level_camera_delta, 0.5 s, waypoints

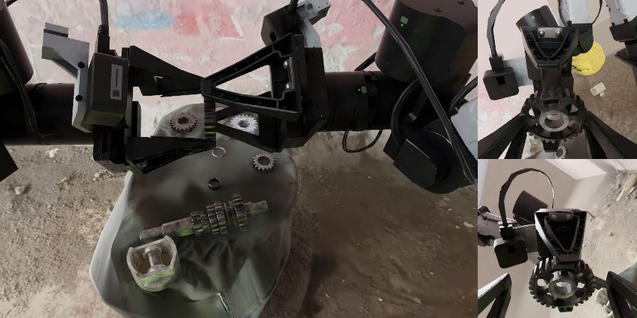R -14 217 259, -100 0 -7, -3 87 50, 90. L -32 225 257, 100 3 7, 5 49 -87, 57. Camera 408, 2 75 66, 100 -2 0

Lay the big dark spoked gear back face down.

R619488552487530505501 L471554502454468548460
